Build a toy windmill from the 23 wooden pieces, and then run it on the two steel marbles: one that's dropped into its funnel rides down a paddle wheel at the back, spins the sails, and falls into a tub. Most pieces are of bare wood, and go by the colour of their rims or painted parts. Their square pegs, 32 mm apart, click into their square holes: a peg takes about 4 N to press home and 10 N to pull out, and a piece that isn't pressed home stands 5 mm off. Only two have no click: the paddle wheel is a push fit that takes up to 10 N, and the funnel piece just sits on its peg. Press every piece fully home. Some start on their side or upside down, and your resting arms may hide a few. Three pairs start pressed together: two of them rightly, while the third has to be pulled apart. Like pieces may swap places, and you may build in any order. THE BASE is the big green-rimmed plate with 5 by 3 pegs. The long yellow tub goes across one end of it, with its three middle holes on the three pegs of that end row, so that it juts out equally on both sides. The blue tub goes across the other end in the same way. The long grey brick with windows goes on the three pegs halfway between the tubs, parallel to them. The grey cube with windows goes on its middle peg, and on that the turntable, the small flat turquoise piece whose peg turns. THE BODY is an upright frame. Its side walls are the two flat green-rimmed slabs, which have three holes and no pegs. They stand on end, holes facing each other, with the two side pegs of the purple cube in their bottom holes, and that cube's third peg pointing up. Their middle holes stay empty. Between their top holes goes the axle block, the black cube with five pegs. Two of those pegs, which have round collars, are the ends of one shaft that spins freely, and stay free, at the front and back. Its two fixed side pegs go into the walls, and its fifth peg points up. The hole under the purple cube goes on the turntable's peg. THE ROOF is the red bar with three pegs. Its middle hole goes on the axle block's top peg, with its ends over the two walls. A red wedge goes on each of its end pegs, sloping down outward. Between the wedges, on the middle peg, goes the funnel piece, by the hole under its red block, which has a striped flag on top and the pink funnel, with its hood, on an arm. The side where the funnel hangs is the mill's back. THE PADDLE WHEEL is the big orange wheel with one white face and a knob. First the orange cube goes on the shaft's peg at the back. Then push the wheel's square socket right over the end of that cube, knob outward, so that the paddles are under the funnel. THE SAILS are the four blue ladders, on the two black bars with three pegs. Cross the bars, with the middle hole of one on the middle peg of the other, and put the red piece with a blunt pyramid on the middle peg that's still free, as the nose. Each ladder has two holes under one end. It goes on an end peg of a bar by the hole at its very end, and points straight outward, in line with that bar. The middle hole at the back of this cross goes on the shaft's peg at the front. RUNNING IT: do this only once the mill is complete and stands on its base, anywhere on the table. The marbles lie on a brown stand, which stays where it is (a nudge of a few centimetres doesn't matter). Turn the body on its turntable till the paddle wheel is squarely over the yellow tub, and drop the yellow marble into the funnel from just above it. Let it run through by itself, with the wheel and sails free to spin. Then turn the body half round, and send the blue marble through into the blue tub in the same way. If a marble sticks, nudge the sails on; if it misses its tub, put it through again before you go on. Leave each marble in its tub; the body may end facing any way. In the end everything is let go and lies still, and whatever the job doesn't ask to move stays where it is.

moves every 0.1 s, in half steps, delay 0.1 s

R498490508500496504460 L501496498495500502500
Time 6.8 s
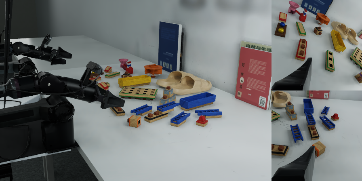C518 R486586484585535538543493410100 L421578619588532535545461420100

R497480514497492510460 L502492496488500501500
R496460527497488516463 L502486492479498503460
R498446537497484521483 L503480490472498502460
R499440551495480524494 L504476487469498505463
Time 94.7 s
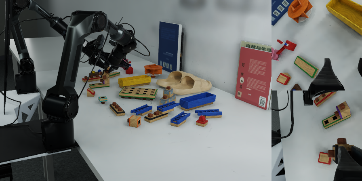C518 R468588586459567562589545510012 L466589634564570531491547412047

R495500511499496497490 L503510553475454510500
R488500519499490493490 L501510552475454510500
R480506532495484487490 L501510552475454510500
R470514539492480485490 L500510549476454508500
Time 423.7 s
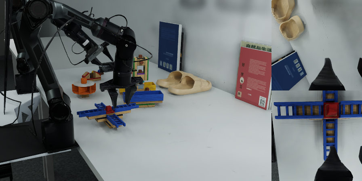C518 R489593492492596526592496540040 L469585609566570527426568505047

L496496504479486492500
L495496506479484492500
L495496506479484492500
L497496501484490492500
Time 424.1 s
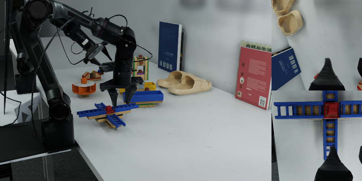C518 R489593492492596526592496540040 L467585611565571528428569494047

L503496495489496495500
L504494491492498494500
L506494492494498495500
L506494492494500495500
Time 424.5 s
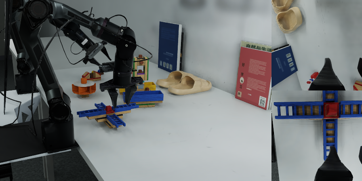C518 R489593492492596526592496540040 L467585611565571527429569489047

L505494494496500496500
L505494494
L503498495
hold
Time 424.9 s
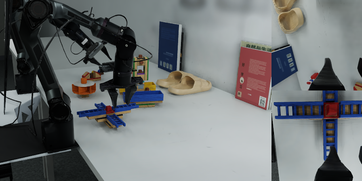C518 R489593492492596526592496540040 L467585611566570527429570489047

hold
L492498512488488496500
L482500522477478493500
L476500531470468489500
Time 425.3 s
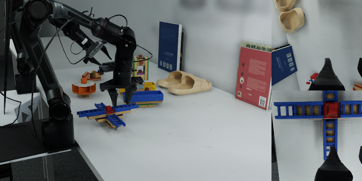C518 R489593492492596526592496540040 L467584611566570526431571485047

L475502532468466489500
L475500532468464489500
L475500532469464487500
L475500532468462484500
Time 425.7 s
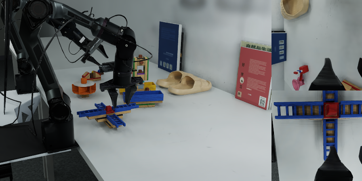C518 R489593492492596526592496540040 L462583617566570527443570457047

L476502535468462484500
L476500535470464485500
L477500533470464483500
L475502532470464483500
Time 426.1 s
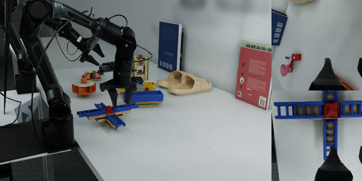C518 R489593492492596526592496540040 L459583623566569530460565436047

L475502532471462481500
L474502534471462481500
L473502531470462479500
L472504533474464480500
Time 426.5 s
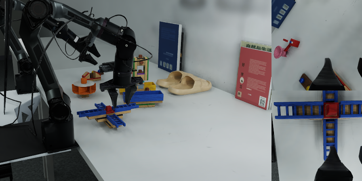C518 R489593492492596526592496540040 L455583628566568533480558421047

L473504531472464480500
L472506531473464478500
L472506531473464478500
L471508528471464477500
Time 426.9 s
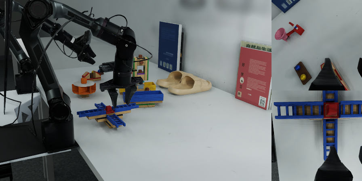C518 R489593492492596526592496540040 L449584635566565537506545411047

L472510526471464477500
L471512523471464477500
L471514523471466477500
L470518521469466478500
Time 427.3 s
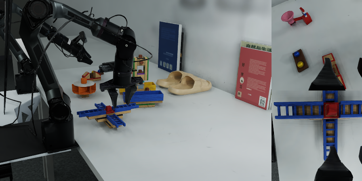C518 R489593492492596526592496540040 L444586639566563541529529409047

L469522518469466478500
L475538510470474488500
L480548504474482498500
L486552502476488504500
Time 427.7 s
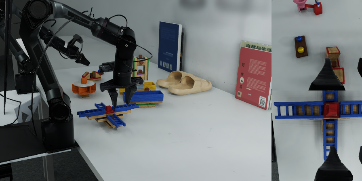C518 R489593492492596526592496540040 L439590642564564542548510413047

L491540500484492505500
L496536498490498506500
L501534498494502508500
L501536498495502511500
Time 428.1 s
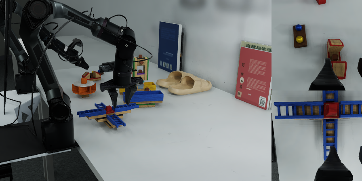C518 R489593492492596526592496540040 L439595642562568540550504414047

L501532498496502509500
L501528498496502509500
L501526498496502507500
L501522498496502507500
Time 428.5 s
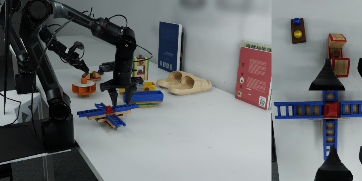C518 R489593492492596526592496540040 L438599642559571538550504414047

L504520500
L505518503
L508514502
L506508501
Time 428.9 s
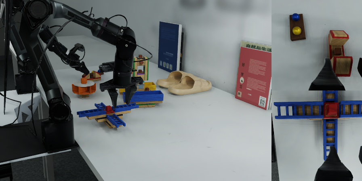C518 R489593492492596526592496540040 L438602642558573537550504414047

L504506500
L504504500
L504504500
L504504500
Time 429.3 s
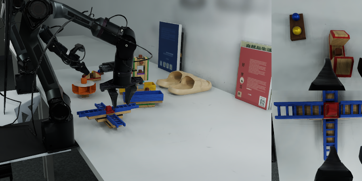C518 R489593492492596526592496540040 L438602642558573537551504414047

L504504500
L504500500
L504498500
hold
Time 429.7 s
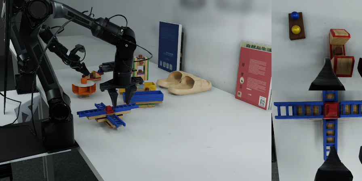C518 R489593492492596526592496540040 L439603642558573537550504413047

hold
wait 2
L512512508
L521522512
L523522516
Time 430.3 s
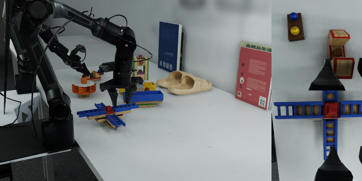C518 R489593492492596526592496540040 L440604642557574536549505413047

L522518515
L518516513
L515514510
L512512508
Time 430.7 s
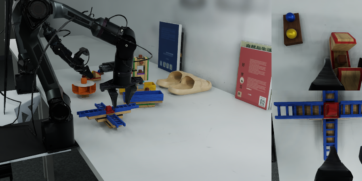C518 R489593492492596526592496540040 L444608645557574536549505413047

L510510507
L509510509
L507508508
L506506505
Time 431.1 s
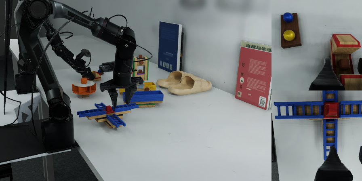C518 R489593492492596526592496540040 L445610645558574536549505413047

L506506505
L503502504
hold
hold
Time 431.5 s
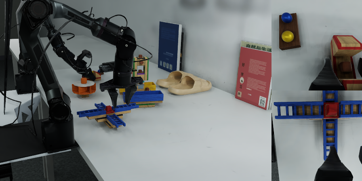C518 R489593492492596526592496540040 L446611646558573536549505413047

hold
L499500502501498498460
L499500502501498498460
L499500502501498498467
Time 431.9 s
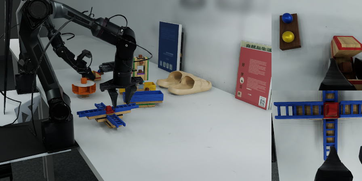C518 R489593492492596526592496540040 L446610646558573536549505413032

L498502499500500500469
L498502499500500500469
L496502498500500500469
hold
